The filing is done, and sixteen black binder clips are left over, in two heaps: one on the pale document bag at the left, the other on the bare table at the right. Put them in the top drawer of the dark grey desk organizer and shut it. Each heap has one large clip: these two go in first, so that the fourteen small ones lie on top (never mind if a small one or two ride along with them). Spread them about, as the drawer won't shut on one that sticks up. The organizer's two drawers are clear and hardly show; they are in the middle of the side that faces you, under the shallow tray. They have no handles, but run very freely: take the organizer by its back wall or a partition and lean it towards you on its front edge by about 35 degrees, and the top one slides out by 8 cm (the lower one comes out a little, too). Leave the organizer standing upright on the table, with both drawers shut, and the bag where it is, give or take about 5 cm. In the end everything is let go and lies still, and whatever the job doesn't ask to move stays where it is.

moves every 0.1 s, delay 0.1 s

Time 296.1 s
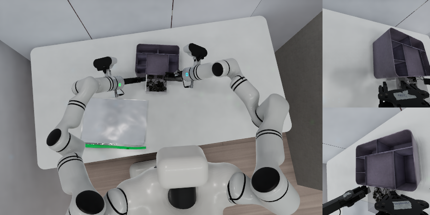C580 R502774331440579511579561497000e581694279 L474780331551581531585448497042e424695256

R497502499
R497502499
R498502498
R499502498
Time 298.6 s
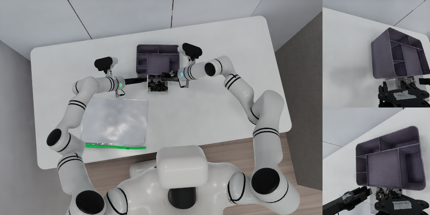C580 R499775330445583511583556498000e577692281 L476780330552580530584447497042e424695256

L496501502
L497501502
L497501501
hold
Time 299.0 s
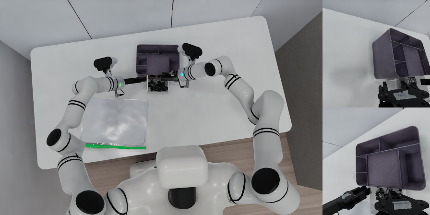C580 R499775330445583511583556498000e577692281 L475780331551581530585447497042e424695255

hold
hold
R502490500501497497500 L493499492500500504500
R504479499502493494500 L485499484500499507500
R508475498504490492500 L487501469501500511500
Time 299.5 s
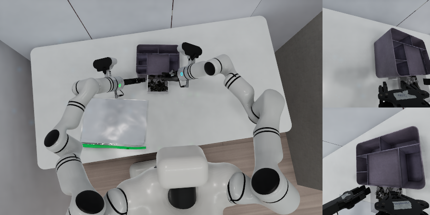C580 R500773330446584509584554500000e578690282 L473780329548582531587450499042e421694254

R513478494505490491500 L491503458500500515500
R526489484506487488500 L503501454500503514500
R536497475506484485500 L507501459501503513500
R548503466507481482500 L519503468500502513500
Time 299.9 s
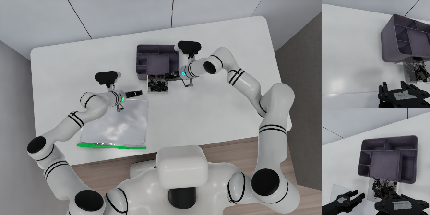C580 R507766326458590508590540517000e582683285 L469781314529590531595469501042e413691249

R553504462508478480500 L531505478500502512500
R552504461508478481500 L547504491500503513500
R548503464507480482500 L553506497499502516500
R536502472505485486500 L545504503500502513500
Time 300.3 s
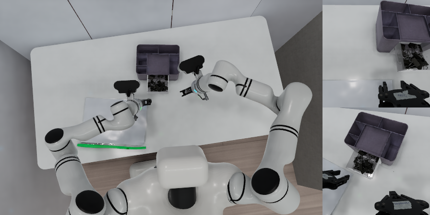C580 R527767312481598510588512546000e591677284 L480784307510595531599489502042e424694256

R525501481503489491500e508499496 L534504504500502509500
R513501491502495496500e505502497 L513504503500500505500
R505500497 L505501500
hold
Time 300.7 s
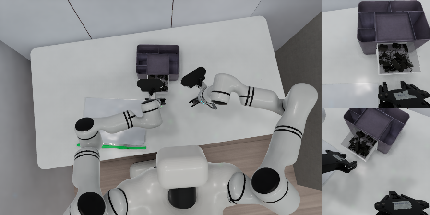C580 R536768305490599512582501557000e594676283 L492785309500595531600500500042e442695263

hold
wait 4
R500500500500499500540 L500501515
R500500500500499500540 L500501529
R500500500500500500533 L501500541
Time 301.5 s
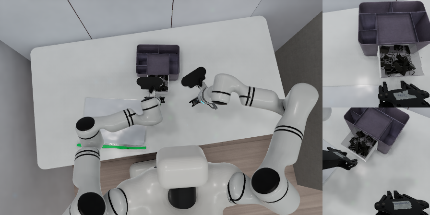C580 R536768306490599513582501557020e595675283 L491785312500595531600500500042e444695264

R500500500500500500513 L502500545
R500500500 L501499537
L501500525
L502501518
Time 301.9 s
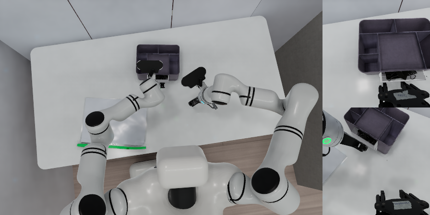C580 R536768306490599513582501557043e595675283 L491785328500595531600501500042e452691268

R500500500 L502500517
L502500509
L502500502
L503492500
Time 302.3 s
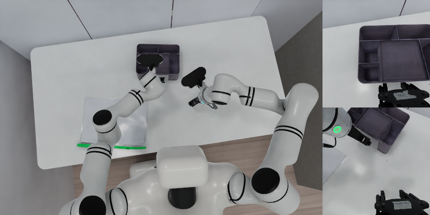C580 R536768306490599513582501557043e595675283 L491786333499595531600501500042e457689269

L502485501
L501488502
L501496501e499493503
L502496489497500500500e494494503
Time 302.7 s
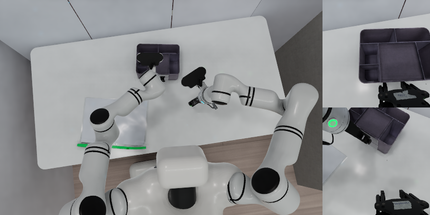C580 R536768306490599513582501557043e595675283 L491782333500595531600500500042e455687270

L501492479495500500500
L502487460491500499500
L501485447489501500500
L502483447489501500500
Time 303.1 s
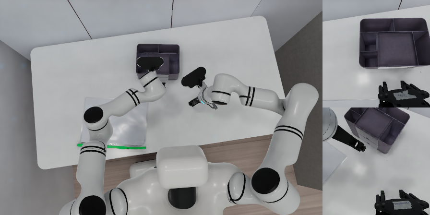C580 R536768306490599513582501557043e595675283 L491778321499598521600501501042e451685270

L503482451489501499500
L502486465492501499500
L501491476495501500500
L500496487
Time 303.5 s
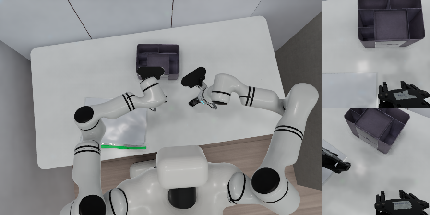C580 R536768306490599513582501557043e595675283 L492772304500600508600500500042e446684271

L501499495
hold
hold
hold
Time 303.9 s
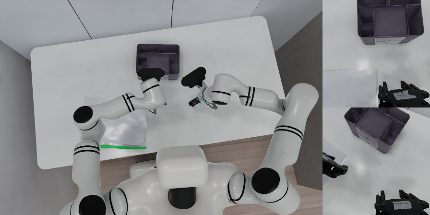C580 R536768306490599513582501557043e595675283 L493771302499600507600501500042e445684271

hold
hold
hold
hold
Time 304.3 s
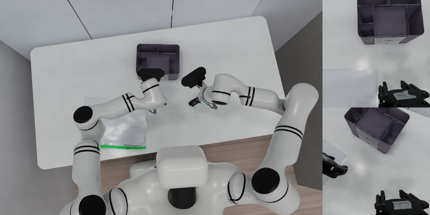C580 R536768306490599513582501557043e595675283 L493771301500600507600500500042e445684271

hold
hold
hold
hold
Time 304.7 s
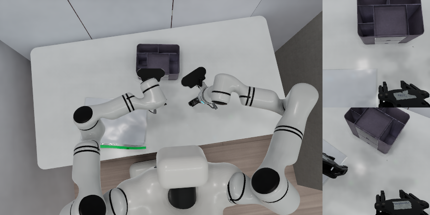C580 R536768306490599513582501557043e595675283 L493771301500600507600500500042e445684271

hold
hold
hold
hold
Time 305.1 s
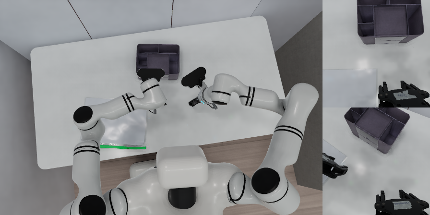C580 R536768306490599513582501557043e595675283 L493771301500600507600500500042e445684271

done
